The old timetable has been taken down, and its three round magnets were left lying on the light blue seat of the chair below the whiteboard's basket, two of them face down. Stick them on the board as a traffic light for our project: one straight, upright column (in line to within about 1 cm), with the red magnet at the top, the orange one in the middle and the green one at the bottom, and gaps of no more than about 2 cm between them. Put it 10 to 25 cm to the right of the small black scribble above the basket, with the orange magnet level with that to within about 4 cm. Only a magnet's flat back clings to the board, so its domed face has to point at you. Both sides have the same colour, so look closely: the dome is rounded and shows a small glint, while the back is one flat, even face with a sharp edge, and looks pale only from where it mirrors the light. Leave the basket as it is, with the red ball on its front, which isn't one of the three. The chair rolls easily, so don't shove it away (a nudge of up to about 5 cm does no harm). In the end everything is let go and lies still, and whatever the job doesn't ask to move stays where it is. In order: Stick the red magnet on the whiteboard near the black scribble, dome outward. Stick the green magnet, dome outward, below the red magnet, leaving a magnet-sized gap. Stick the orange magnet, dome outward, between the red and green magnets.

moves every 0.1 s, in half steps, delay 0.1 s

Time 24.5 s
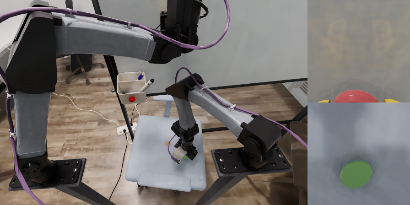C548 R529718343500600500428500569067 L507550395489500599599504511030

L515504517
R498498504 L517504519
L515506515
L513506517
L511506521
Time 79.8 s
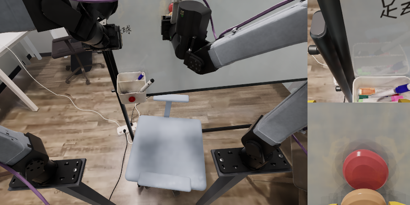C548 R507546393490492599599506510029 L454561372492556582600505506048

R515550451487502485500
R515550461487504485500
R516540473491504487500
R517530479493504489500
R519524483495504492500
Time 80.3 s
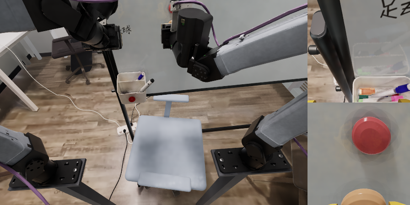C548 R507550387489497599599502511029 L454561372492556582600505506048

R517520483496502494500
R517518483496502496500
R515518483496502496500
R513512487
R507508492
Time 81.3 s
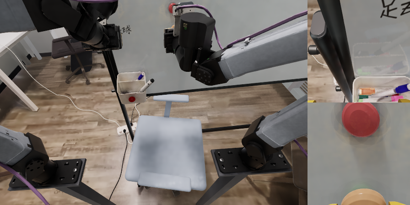C548 R509553385490500600600500510029 L454561372492556582600505506048

R499500508
R497500514
R494498530
R487498541
R486496555
R482488561
R480484553504494502500
R479484543506494504500
R480486531504494504500
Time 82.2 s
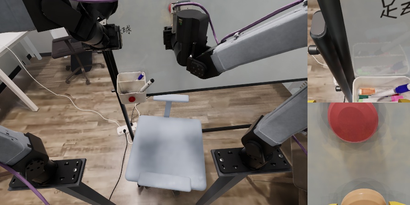C548 R509554392493502600600498507029 L454561372492556582600505506048

R482484523506494504500
R487480519506494506500
R487482517506496504500
R487482517506496504500
R487482515506496504500
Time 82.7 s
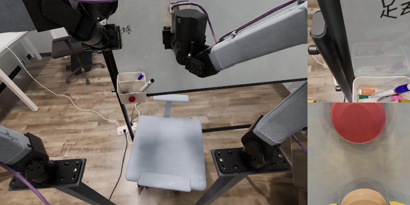C548 R508554394492502600600498508029 L454561372492556582600505506048

R489484513506496504500
R493488508506496504500
R496490504504498504500
R498492502
R500494500
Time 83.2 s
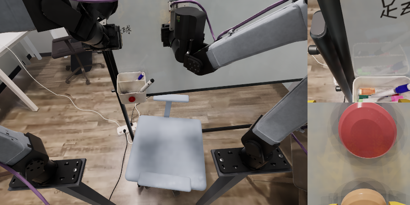C548 R507553395490500600600499510029 L454561372492556582600505506048

hold
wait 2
R501504510500502500500
R501504518502504500500
R501504516
R499500508
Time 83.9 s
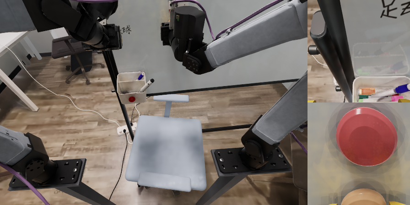C548 R507553397491499600600500509029 L454561372492556582600505506048

R500500506
R500500504
R500500506
R500500504
R500500504
R500500506
R500500502502500500521
R500500500502500500521
R501502478500500498513
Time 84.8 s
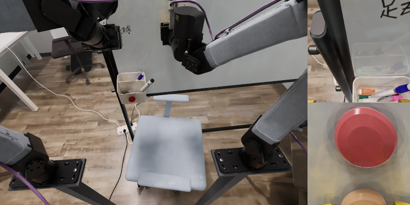C548 R507553397492498600600500508042 L454561372492556582600505506048

R505504456
R512494417
R520478383
R529462374
R538468382496510494500
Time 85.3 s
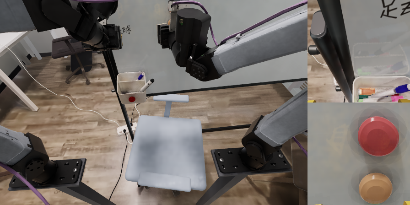C548 R505548385487495599599503513048 L454561372492556582600505506048

R538494404491512487500
R537516420485514481500
R534530442485514479500
R529534456486512477500
R526538474487512479500
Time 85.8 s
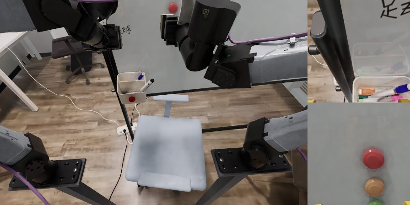C548 R508536368488492599599508513048 L454561372492556582600505506048

R521542485489510479500
R519540491491508481500
R515536493491506483500
R513536493491504483500
R513536493491504483500
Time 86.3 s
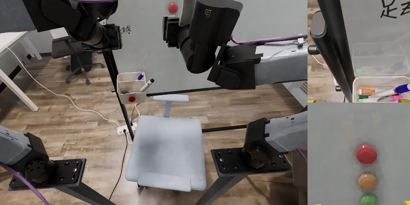C548 R510537366491494599599506510048 L454561372492556582600505506048

R511530493493504485500
R508520495497502490500
R504510498498502494500
R502504500
hold
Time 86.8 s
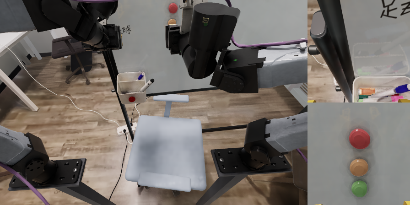C548 R511542365492498600600499508048 L454561372492556582600505506048

hold
hold
hold
hold
hold
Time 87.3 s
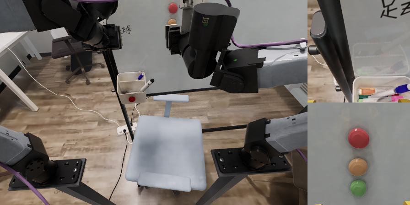C548 R511542365492498600600498508048 L454561372492556582600505506048

hold
hold
hold
hold
hold
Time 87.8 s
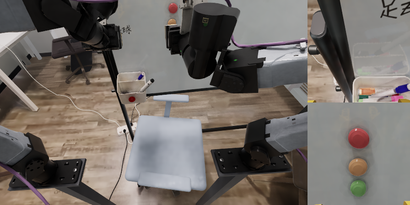C548 R511542365492498600600498508048 L454561372492556582600505506048

hold
hold
hold
hold
hold
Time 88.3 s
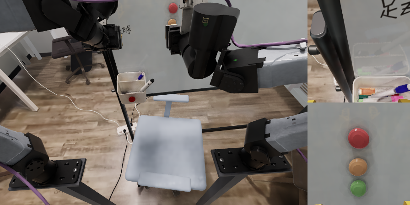C548 R511542365492498600600498508048 L454561372492556582600505506048

done
